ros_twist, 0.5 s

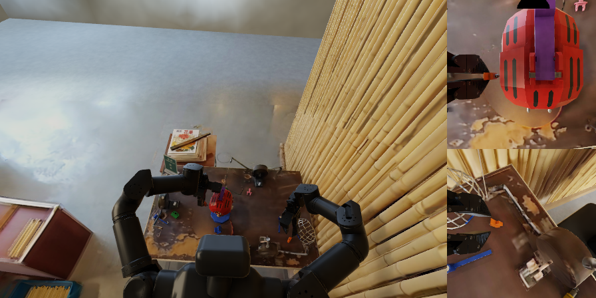R 352 -381 64, -30 -15 -94, 52 80 -30, 29. L 468 123 132, -1 1 -100, -98 21 1, 9. Camera -99 -3 1261, 66 1 -75, 5 -100 2

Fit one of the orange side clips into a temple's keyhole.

right_twist: {linear: {x: 0.000, y: 0.000, z: 0.000}, angular: {x: 0.00, y: 0.00, z: 0.00}}
right_gripper: {position: 0.030}
left_twist: {linear: {x: -0.002, y: -0.006, z: 0.001}, angular: {x: 0.04, y: 0.01, z: 0.00}}
left_gripper: {position: 0.000}
